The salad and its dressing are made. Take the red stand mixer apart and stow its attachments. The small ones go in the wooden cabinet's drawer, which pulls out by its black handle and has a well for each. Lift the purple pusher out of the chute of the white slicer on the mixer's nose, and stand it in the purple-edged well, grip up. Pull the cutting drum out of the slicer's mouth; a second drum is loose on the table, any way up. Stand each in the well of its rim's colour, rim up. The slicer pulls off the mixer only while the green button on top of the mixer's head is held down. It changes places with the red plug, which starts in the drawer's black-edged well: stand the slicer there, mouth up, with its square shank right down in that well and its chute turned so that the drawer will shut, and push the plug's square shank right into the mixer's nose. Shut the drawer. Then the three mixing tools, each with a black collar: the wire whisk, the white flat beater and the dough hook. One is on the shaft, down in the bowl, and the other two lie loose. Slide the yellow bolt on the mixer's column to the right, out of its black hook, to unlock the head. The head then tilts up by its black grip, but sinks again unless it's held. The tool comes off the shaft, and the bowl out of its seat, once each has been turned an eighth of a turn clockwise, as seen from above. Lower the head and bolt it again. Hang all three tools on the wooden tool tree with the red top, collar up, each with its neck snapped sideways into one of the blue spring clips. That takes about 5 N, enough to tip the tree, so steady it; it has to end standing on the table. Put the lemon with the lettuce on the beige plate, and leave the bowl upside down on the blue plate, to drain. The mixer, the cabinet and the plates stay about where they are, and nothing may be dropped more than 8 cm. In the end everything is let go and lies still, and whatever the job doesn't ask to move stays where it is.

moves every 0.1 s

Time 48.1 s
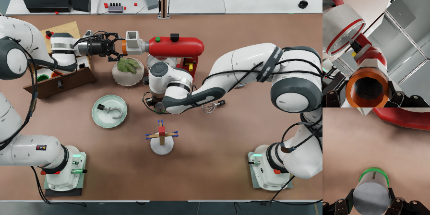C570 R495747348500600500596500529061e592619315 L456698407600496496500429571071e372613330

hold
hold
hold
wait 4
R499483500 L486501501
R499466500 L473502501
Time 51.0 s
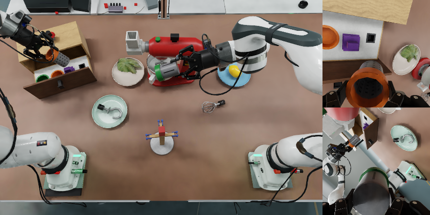C570 R508672358404526489527571435061e623594276 L359703399544590495582462544071e364596297

R496474504496512530490 L442515506510504533490
R496476503497511527490 L450517506509504532490
R494479503499507518490 L469519505508504528490
R493481503501503512490 L482520505508504524490
R492482505502501508490 L496526503507503516490
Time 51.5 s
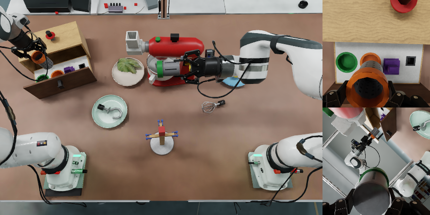C570 R509670357400505499504571430061e624594276 L339711401504600501594496535071e365595294

R491481506503501507490 L502531501506501509490
R491482506503501506490 L505534499504500504490
R491483505503501506490 L505535500503499501490
R492486504503500505490 L505533503
R493490504502500503490 L505531506
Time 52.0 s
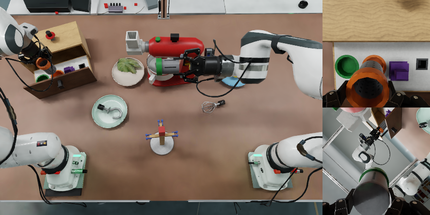C570 R508666358400501500500573431061e624594276 L339723399498600503595501533071e365596296

R495494505 L504528507
R496498504 L504526507
R498501503 L504522507502498500490
R498504502 L504518506502498500490
R499504502 L505515506503498499490
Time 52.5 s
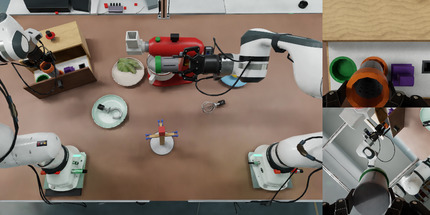C570 R507665359400499500500573432061e624594276 L339731399498600503595501532071e365597301

R499503502 L505513505503498499490
R499502501 L505513505503498499490
L505513505502498499490
L505510505502498499490
L505507506502498499490
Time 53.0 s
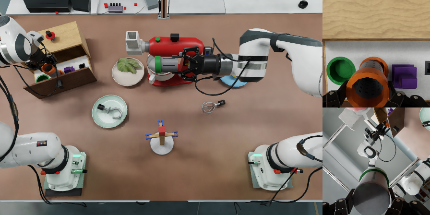C570 R507665359400499500499573431061e624594277 L339734399498600503595501532071e364598303

L505505506503498499490
L505503507503498499490
L505503506503498499490
L505503506502498499490
L505503504502498499490
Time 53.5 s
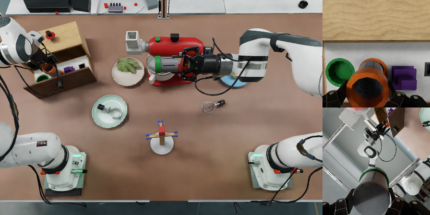C570 R507665359400499500499573431061e624594277 L339734400497600504595501532071e364598304

L504503503
L503502502
hold
hold
hold
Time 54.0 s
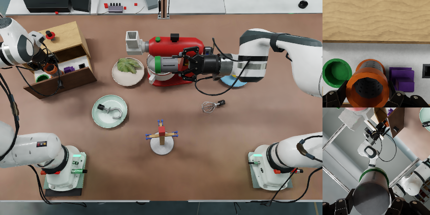C570 R507666359400500500500573431061e624594277 L340735400498600505594500534071e365598304

hold
hold
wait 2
L499500499495500498490
L497501499490500495490
L497500499491500496490
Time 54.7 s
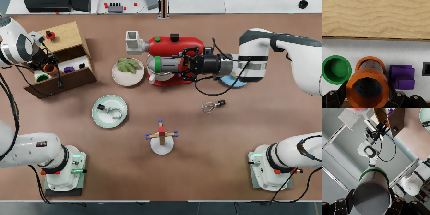C570 R507665359400500500500573431061e624594277 L341735399501600501594499535071e364598305

L495500504494501497490
L495501505496501499490
L497501503497501499490
L497500502497501499490
L497499502
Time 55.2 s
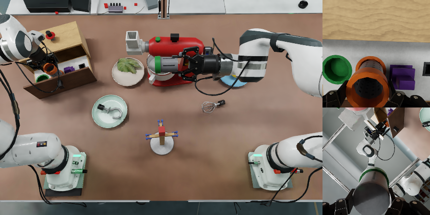C570 R507665359400500500500573431061e624594277 L340735399502600498593499536071e364599307

L497499502
L497500502
L498501501
hold
hold
